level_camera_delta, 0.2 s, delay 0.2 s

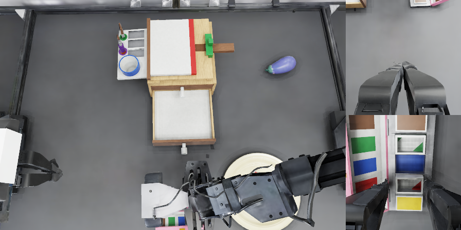R 30 653 6, -20 98 -1, -4 0 100, 38. L -204 472 48, 57 82 0, 1 0 -100, 0. Camera 679, -1 95 30, 100 1 0

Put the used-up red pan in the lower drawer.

R500501500500500500488 L500500500500500500500
